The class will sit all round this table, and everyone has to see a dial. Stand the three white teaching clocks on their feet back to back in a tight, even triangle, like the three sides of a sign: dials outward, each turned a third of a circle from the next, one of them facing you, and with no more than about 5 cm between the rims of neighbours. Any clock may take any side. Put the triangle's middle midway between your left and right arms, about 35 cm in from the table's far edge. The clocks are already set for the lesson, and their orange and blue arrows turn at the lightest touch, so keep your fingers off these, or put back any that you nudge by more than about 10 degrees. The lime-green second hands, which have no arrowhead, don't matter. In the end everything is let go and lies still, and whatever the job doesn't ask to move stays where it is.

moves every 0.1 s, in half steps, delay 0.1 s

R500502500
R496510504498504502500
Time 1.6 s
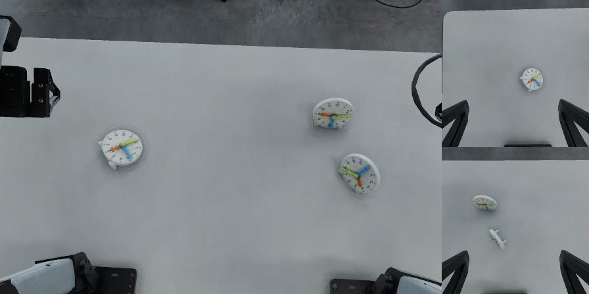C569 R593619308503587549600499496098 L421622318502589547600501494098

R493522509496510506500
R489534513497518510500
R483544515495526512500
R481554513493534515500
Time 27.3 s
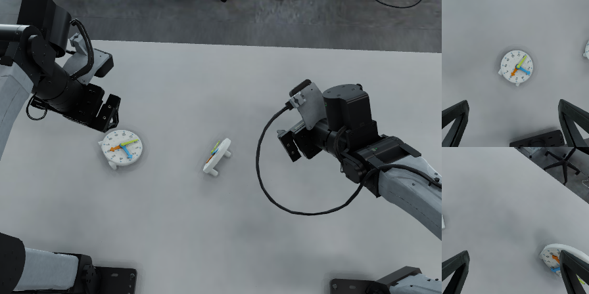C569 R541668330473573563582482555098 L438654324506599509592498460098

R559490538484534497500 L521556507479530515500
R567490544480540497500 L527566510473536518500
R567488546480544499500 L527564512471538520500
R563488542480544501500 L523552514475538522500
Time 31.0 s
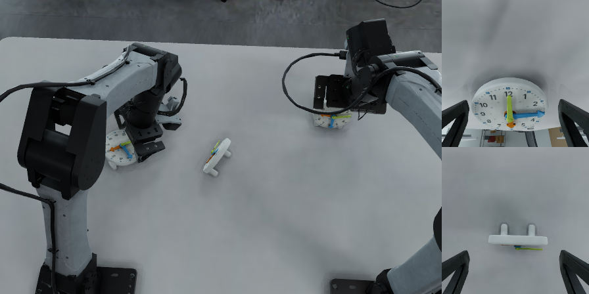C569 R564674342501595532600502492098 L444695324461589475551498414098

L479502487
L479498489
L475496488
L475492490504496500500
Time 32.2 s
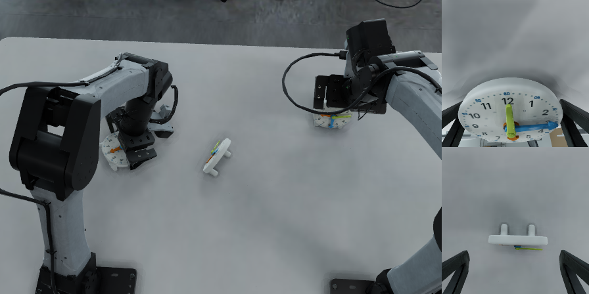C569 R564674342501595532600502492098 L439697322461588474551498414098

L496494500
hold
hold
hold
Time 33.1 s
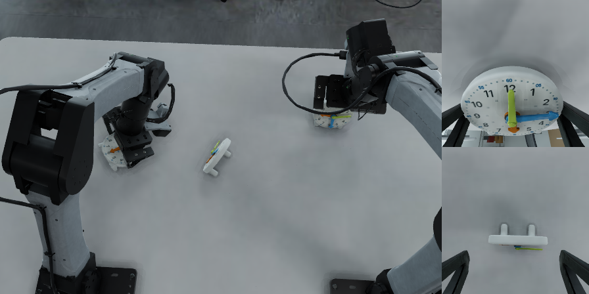C569 R564674342501595532600502492098 L439696321461589475552498414093

L500500500500500500460
L500500500500500500460
L502474500502496496490
L502448500505494492490
L529420490515488483490
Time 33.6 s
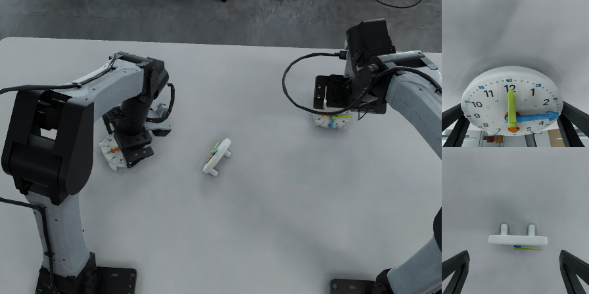C569 R564674342501595532600502492098 L438694321462589475552498415093

L559402482522482474490
L582426472524480470490
L596458463520480471490
L597486453514480471490
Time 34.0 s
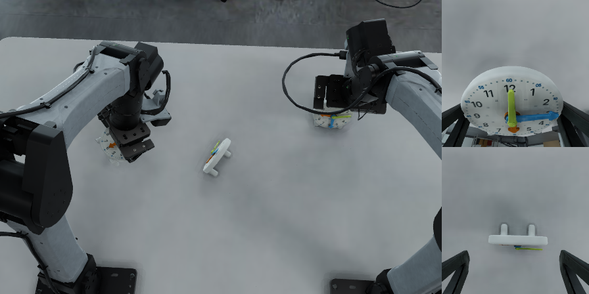C569 R564674342501595532600502492098 L446680318474595486558504418093

L595496451512476473490
L595492451516474471490
L585490456514476475490
L585488456516474473490
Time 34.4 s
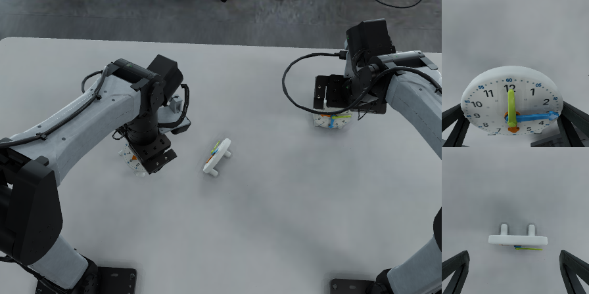C569 R564674342501595532600502492098 L459679312487599495564505424093

L585490456518472473490
L571492459512476477490
L571490457514474477490
L577492459520472477490
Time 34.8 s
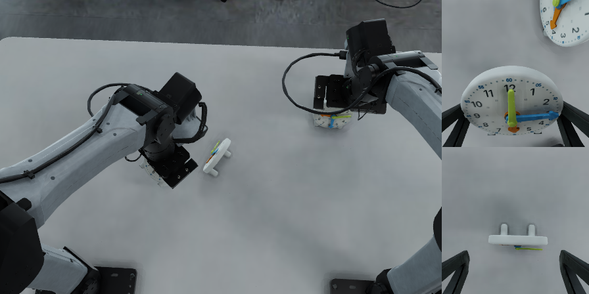C569 R564674342501595532600502492098 L471677307499600507572505430093

L560494464513476481490
L556492466517472481490
L562494466523470480490
L570492461529468480490
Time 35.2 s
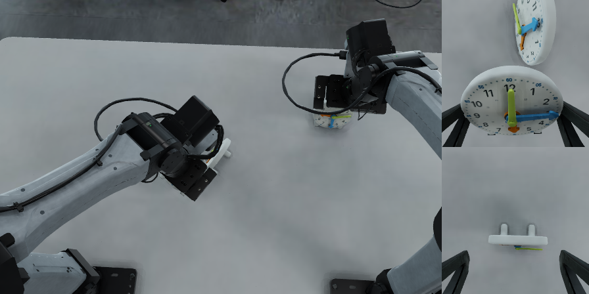C569 R564674342501595532600502492098 L482676302511597520578504437093

L564490464531464480490
L554492472533460482490
L549492477535460482490
L545494483539458481490
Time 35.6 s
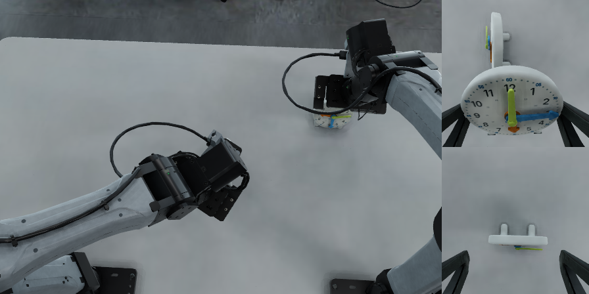C569 R564674342501595532600502492098 L495675295519591538585504448093

L541494487541458483490
L536504498543458485490
L533520508543458487490
L515540517544458493490
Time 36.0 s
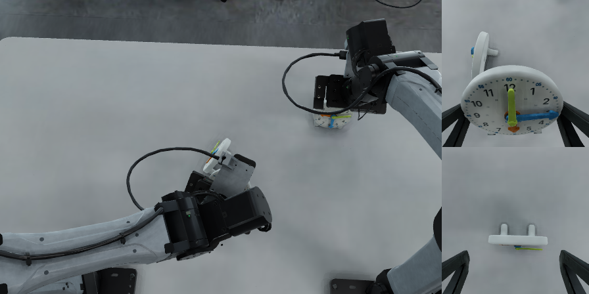C569 R564674342501595532600502492098 L504674292521578559593503462093

L504546522546460493490
L494542526548462495490
L488538527550462495490
L486534527546466497490
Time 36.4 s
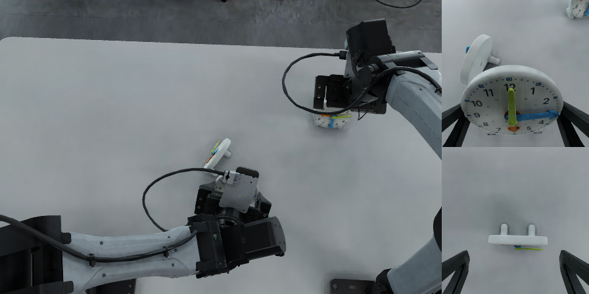C569 R564674342501595532600502492098 L506682295514563577598504480093

L486528523542472499490
L487522519536478500490
L491514511526484502490
L492514505518490503490
